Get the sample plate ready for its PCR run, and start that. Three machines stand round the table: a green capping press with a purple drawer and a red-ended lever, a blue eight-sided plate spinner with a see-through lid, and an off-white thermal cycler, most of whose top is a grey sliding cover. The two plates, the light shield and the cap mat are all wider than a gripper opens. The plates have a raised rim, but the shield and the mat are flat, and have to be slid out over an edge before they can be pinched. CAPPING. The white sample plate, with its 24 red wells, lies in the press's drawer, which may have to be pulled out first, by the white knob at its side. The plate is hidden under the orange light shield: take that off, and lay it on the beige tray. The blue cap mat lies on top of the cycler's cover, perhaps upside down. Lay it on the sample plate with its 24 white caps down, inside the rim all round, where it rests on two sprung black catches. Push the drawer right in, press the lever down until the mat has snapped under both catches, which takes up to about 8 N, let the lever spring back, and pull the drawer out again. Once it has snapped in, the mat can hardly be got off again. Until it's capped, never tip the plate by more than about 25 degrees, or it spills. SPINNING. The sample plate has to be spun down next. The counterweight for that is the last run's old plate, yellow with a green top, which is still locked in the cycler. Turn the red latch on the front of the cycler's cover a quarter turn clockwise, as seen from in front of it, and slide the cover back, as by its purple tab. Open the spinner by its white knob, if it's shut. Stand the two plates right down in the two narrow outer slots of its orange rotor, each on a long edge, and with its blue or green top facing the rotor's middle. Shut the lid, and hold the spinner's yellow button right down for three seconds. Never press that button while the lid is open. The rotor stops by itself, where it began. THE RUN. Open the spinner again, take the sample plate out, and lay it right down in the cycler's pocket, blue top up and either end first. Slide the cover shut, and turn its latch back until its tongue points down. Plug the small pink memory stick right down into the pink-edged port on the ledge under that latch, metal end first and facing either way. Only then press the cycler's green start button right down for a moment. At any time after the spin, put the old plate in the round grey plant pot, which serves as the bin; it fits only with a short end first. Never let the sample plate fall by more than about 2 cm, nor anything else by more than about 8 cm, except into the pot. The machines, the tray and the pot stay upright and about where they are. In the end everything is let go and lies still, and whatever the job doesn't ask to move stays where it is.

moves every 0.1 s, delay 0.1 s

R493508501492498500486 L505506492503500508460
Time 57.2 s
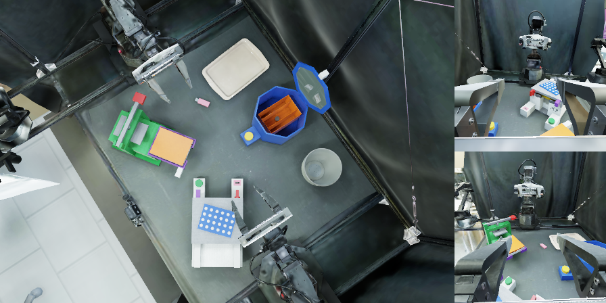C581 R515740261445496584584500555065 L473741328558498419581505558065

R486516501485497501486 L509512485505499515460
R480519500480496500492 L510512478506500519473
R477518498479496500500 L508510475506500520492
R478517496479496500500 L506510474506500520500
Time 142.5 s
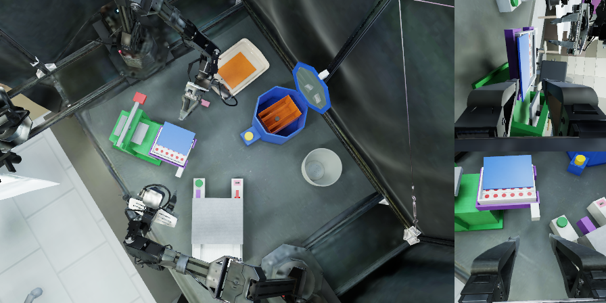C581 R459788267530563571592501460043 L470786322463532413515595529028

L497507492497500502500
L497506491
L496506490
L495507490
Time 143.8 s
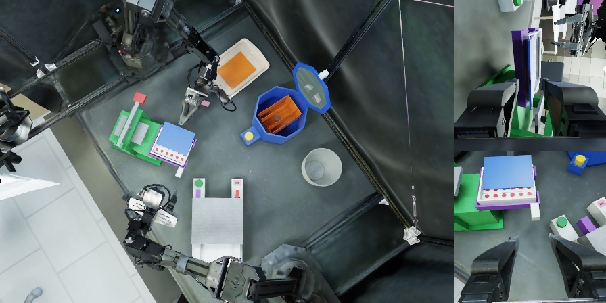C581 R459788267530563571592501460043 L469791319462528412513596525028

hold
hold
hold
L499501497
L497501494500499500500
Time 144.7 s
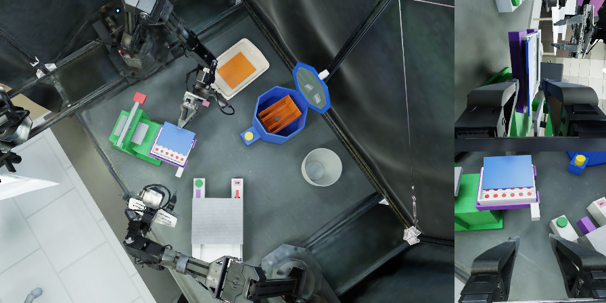C581 R459788267530563571592501460043 L467792315463528411512596525028

L498499494
L499498498
hold
L500498500500500499472
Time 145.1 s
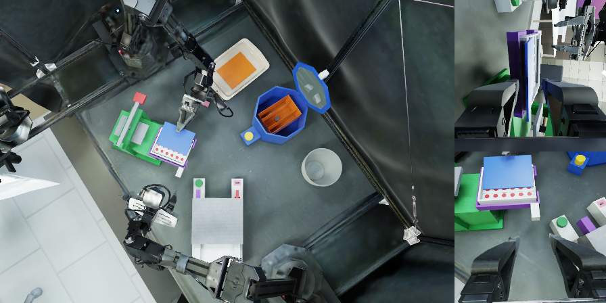C581 R459788267530563571592501460043 L466792313464528411511596525028

L501498500499500499472
L500497500499500499486
L500498500
L500498500
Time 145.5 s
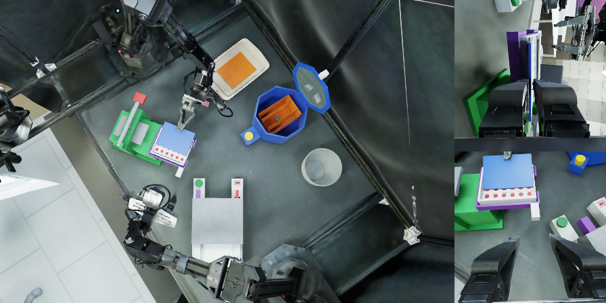C581 R459788267530563571592501460043 L466792313465528411511596525004

hold
L500496500501500500497
L500495500502500499497
L500495500
L500495500503500499497
L500497500
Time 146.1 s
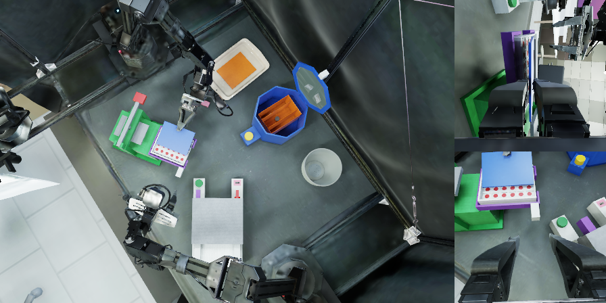C581 R459788267530563571592501460043 L466790313465529411513596526004

hold
hold
hold
hold
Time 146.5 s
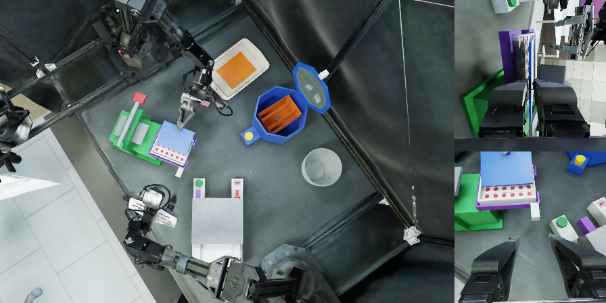C581 R459788267530563571592501460043 L466790314465530411514595527004

hold
hold
hold
R499499511499499501500 L499500497
R498498522498499501500 L497499493501500500497
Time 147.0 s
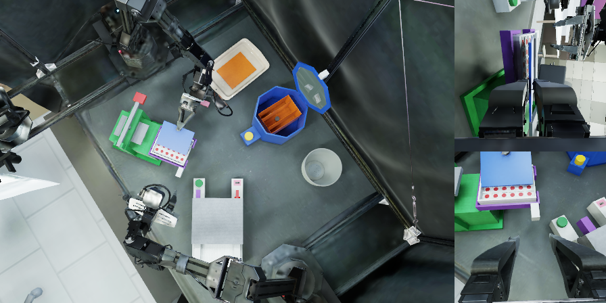C581 R459788267530563571592501460043 L466790313465531412513595528004

R498496530497499502500 L497498491502500500497
R498497534497500502500 L498498490
R497500532497500502500 L498498490501499499497
R496500531497499502500 L497498489
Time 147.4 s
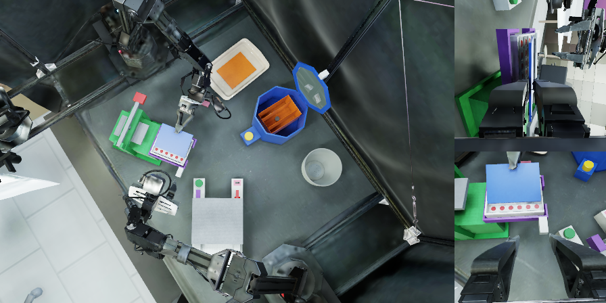C581 R459786276528566570592502461043 L465790311465533412512595530004

R495500530496499501500 L498497489501500499497
R496500530496499501500 L498498490
R497501527497499501500 L499498493
R498502526 L500498496
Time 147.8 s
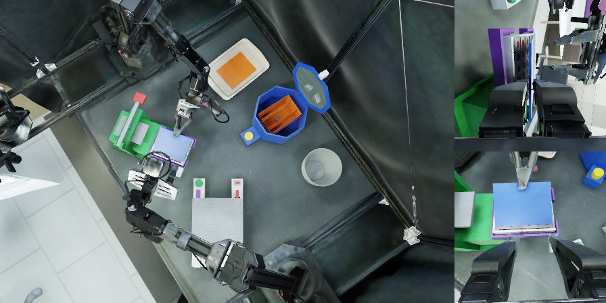C581 R458785287527569567593501462043 L463790308466534412512594532004

R497502516 L500498497
R498503513499499502500 L500498498
R498504512 L501498498
R498504509 L501498498
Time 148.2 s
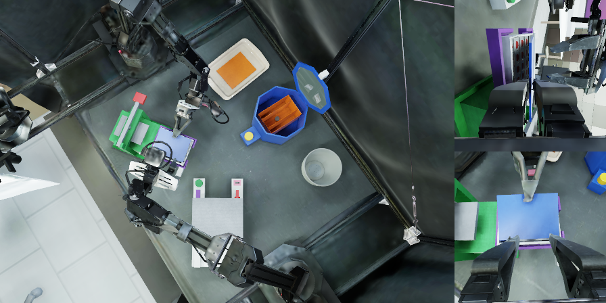C581 R458786293525570567593502463043 L463790308466534413512594532004

R501505509 L501500498
R500506508 L501503499
R499505507 L501503499
R501505507 L501505499
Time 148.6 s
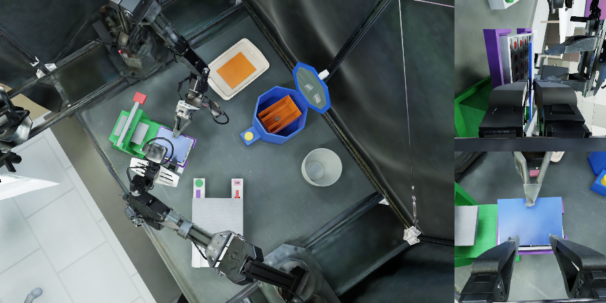C581 R459787295525571566593502463043 L463789307466534413513594532004

R500505507 L501506500
R500505507 L501506500
R500505505 L501506500
R500503504 L501505500
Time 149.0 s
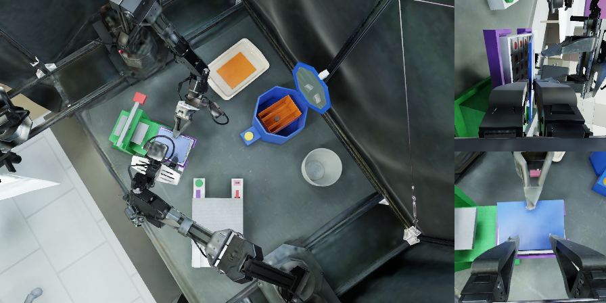C581 R459788297525571566593503463043 L463790307466534412513594531004

R499501503 L501505499
R499501503 L500504498
R499501503 L501504498
R500501502 L500503497
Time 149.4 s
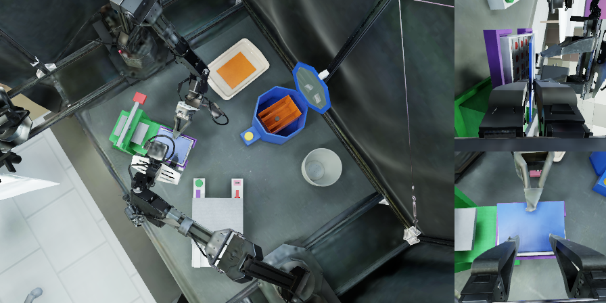C581 R459789297525571566593502463043 L463790307466534412513594531004

R499500502 L500504498
L501504498
L500504498
L501504498
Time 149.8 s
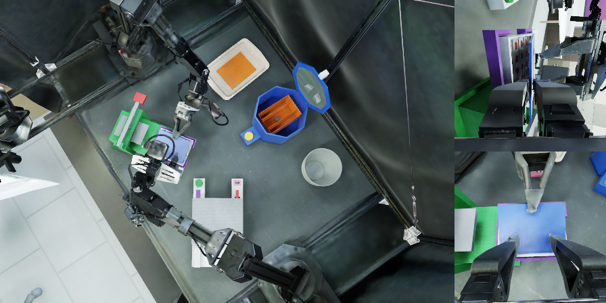C581 R459789297525571566593502463043 L463790306466534412513594531004

L501503499
L500503499
L500502499
L500502499
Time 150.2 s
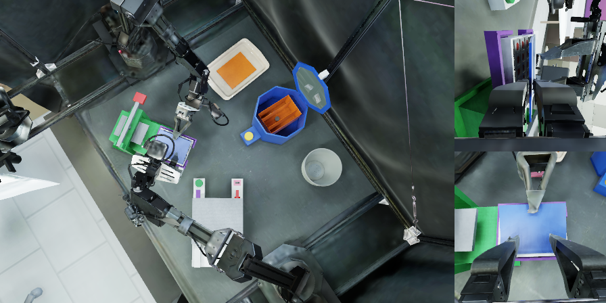C581 R459789297525571566593502463043 L463790306466534412513594532004

hold
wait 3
R500503500
R501506500
R500508500
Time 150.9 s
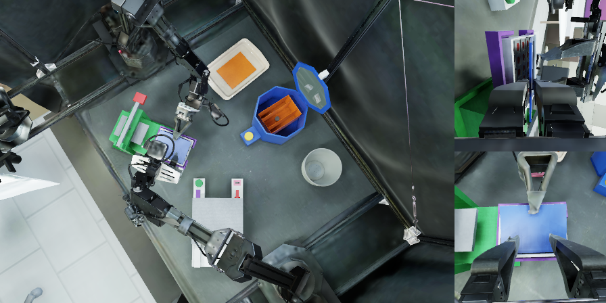C581 R459789297524571566593502463043 L463791306466534412513594531004

R501509500
R501510498
R502511497
R503509497
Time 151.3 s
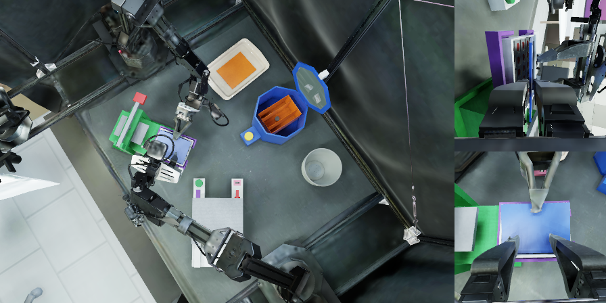C581 R458790298524570567593503464043 L463791306466534412513594531004

R502507497
R502504497
R502504497
R502504497 L499500500501500500514
R502504498 L499498499501500500506
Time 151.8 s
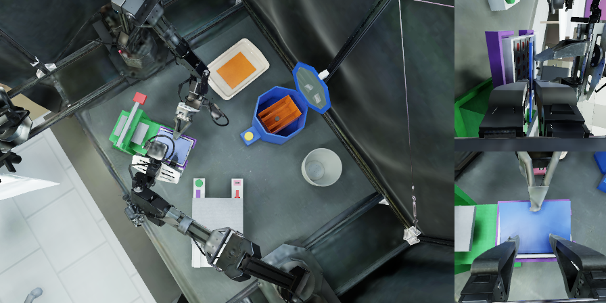C581 R458792298524570567593503463043 L463791306466534412513594531004

R502503498 L499497499500500500506
R501502499 L502496500
R500502498 L503495502
R500502498 L504496504
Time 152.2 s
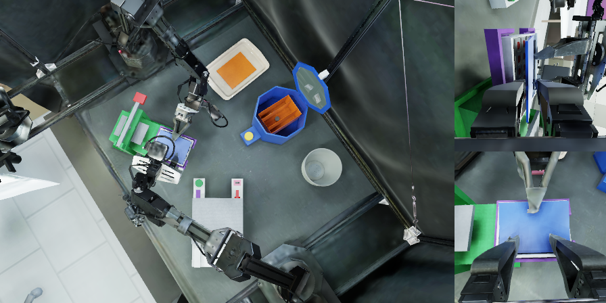C581 R459792297524570567593503463043 L462791305465535413513594532011

R501502499 L505496506
R501502499 L505496507
L506496508
R500502499 L507496509
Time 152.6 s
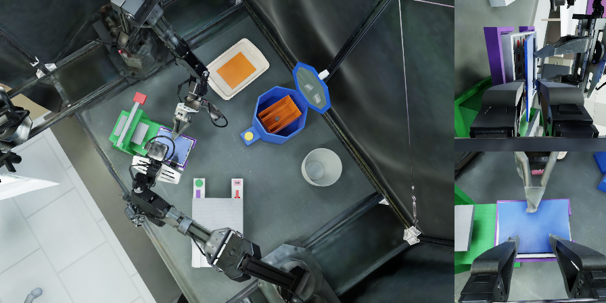C581 R459792297524570567593503463043 L462791306464535413513594532012

L509496510
L509497511
L509496511
L510496511500497499500
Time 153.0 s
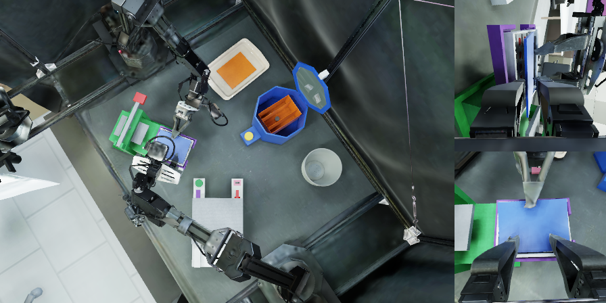C581 R459792297524570567593503463043 L462791307463535414513594532012

L511494512500497499500
L510492513500497500500
R500495500 L511489515500497500500
R501490501 L510486515499497500500
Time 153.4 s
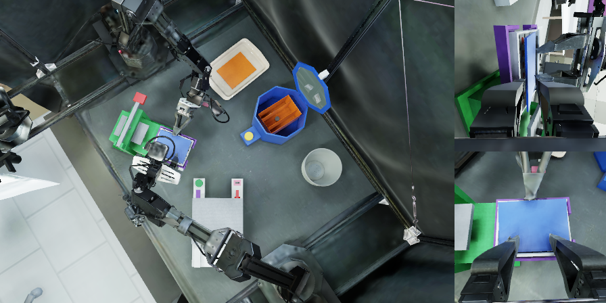C581 R459792297524571567593503463043 L463791310463536414514593533012

R499486501 L509490512499497499500
R499484502 L507493507499497500500
R497481502 L505495505
R497481504 L505496504
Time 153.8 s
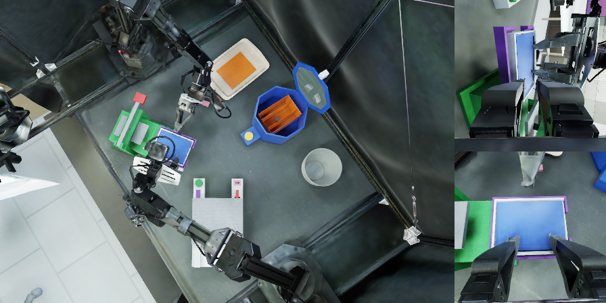C581 R459793296526571565593500463043 L465788313464535414514594532012

R496481504503500502500 L506496504
R496482505503500503500 L505497504
R496483505503500503500 L504497504
R495483505503499503500 L502498502
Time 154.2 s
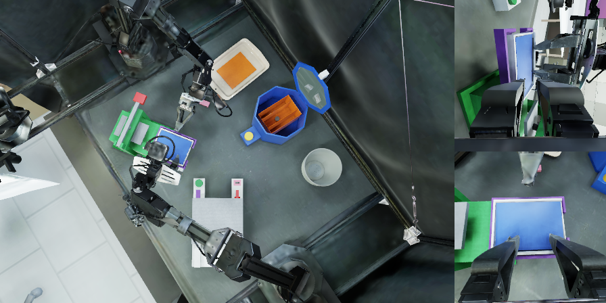C581 R460792296527572564593499462043 L466787313465535413513594532012

R495483505503499503500
R497486504502499502500
R498488503
R499492502
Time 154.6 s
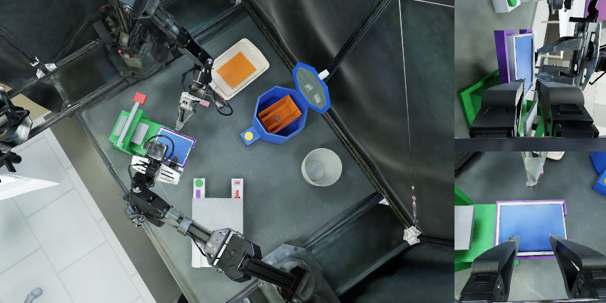C581 R459790297526571565593501463043 L466787314466535413513594532012

R500497501
hold
hold
hold
R503492488496500504500 L494495506506501498488
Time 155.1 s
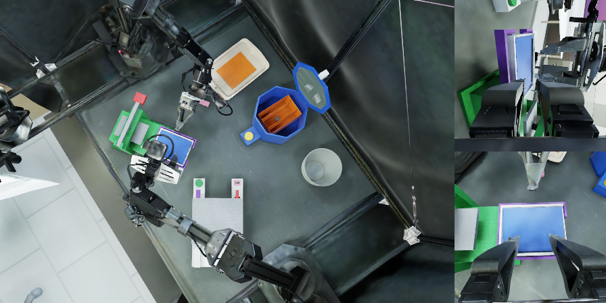C581 R459788297525571566593502463043 L466787314466535413513594532012

R506484475492500508500 L488490511512502496488
R508483472490499509500 L487488511513503494500
R509490466488499510500 L483487512515504493500
R510498460486498512500 L480486514517505493500
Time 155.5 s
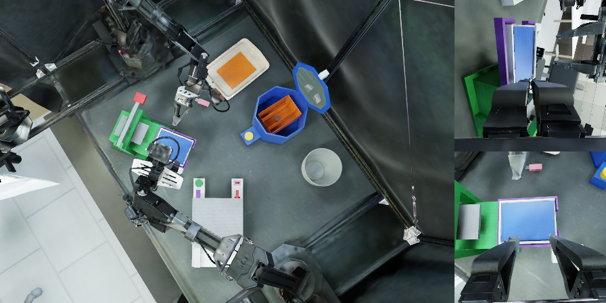C581 R460781290517578561593509463043 L463783318467547418516588544000

R508502469489499509500 L485488510513505494500
R508510468488499509500 L487487510513505493500
R510520464486498510500 L487484512515505493500
R508518471489499508500 L490485508512505493500
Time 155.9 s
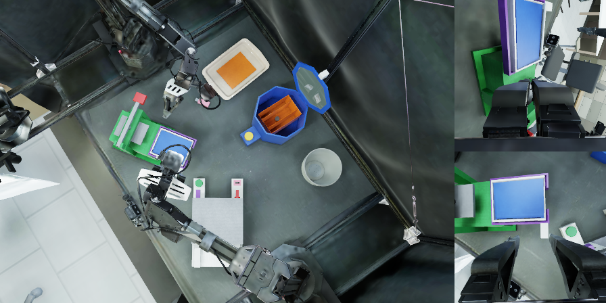C581 R462780279504586550591517463043 L456779323466563430521578559000

R506528486493499505500 L490484509513505492500
R505542497494500502500 L487482512516505492500
R504536500495500501500 L491485507512504493500
R504526499496501499500 L490484508513505493500
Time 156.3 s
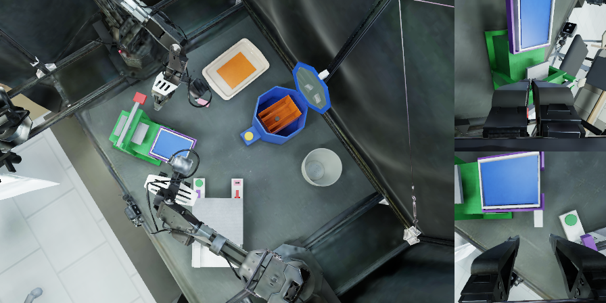C581 R464784275496589545591522464043 L451775327467575442527566570000

R503521496497500497500 L488481511516505493500
R502519495497500497500 L483477514519506492500
R502518496497500497500 L482476515520506491500
R503518496497500497500 L483479513519506491500
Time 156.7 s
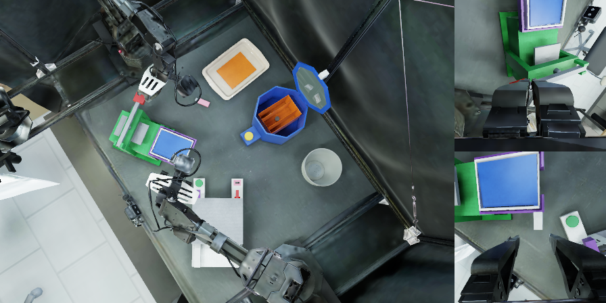C581 R464787276495590544590523463043 L444768334470588464535546582000

R502513497498500498500 L485483511517506492500
R501508497 L492489505511504494500
R500504499 L497500499505503496500
R500502499 L500507495501501497500
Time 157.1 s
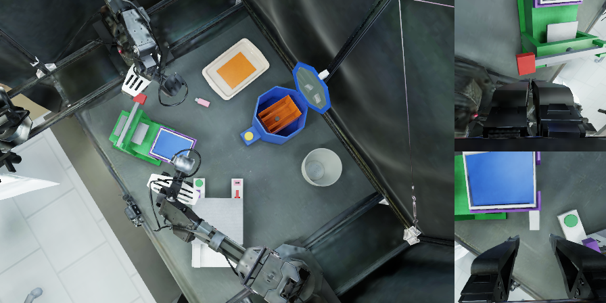C581 R465791275497591542591520463043 L438764339475595482542527586000

L500510494
L498512495
L498511495
L498510495501501499500
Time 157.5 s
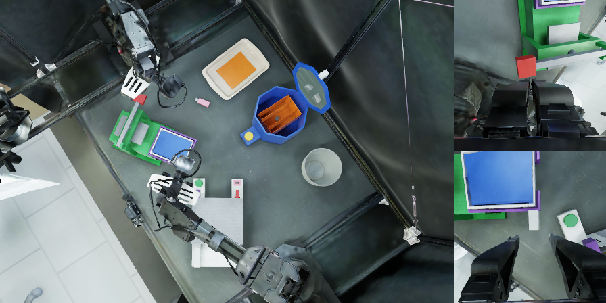C581 R465791275497591542591520463043 L437767338476596482543527586000

L498510495
L498510496
L499509496
L500506496
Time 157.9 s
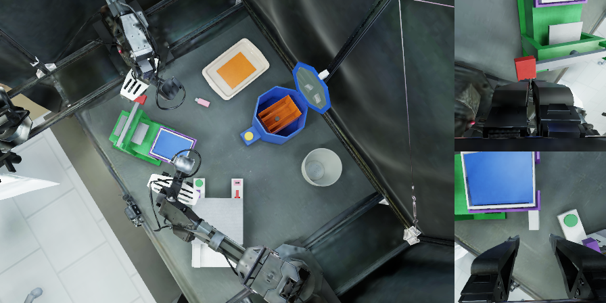C581 R465791275497591542591520463043 L436769337477596482543526586000

L501504496
L501504496
L501504497
L501503497
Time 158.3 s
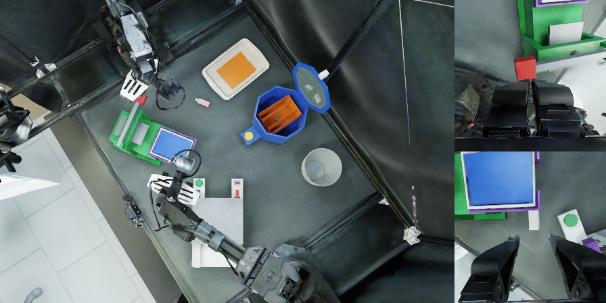C581 R465791275497591542591520463043 L436770337477596482543526586000

L501502498
L500501498
hold
hold
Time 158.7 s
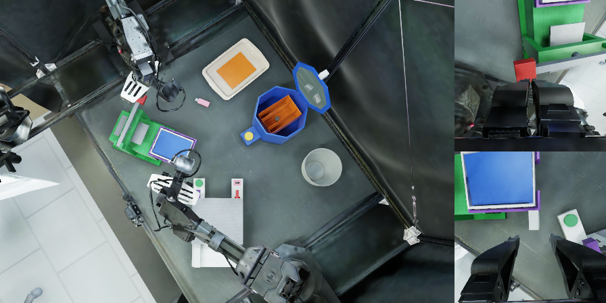C581 R465791275497591542591520463043 L436771337477596484544525586000

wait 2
R500506503
R500512505
R499517507
R501517509
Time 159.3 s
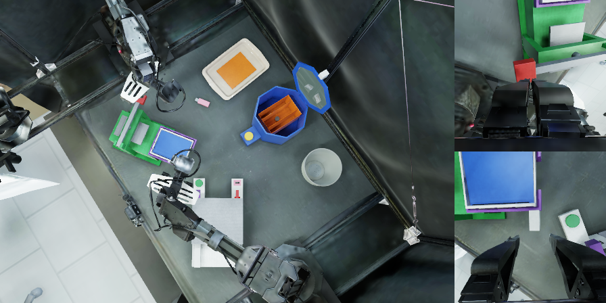C581 R464794275497591542591520463043 L436771337477596484544525586000

R501515509
R501513507
R501509504
R501505503
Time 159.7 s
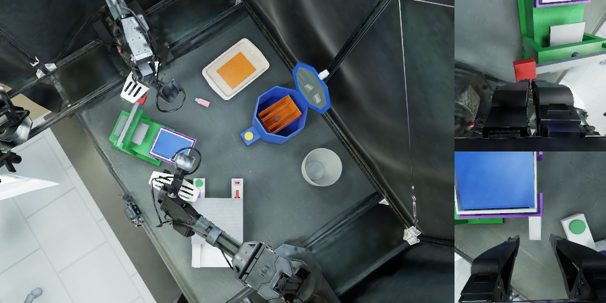C581 R464798277497591542591520463043 L436771337477596484544525586000

R501502502
R501501502
R501501502500501500472
R501501501500501500472
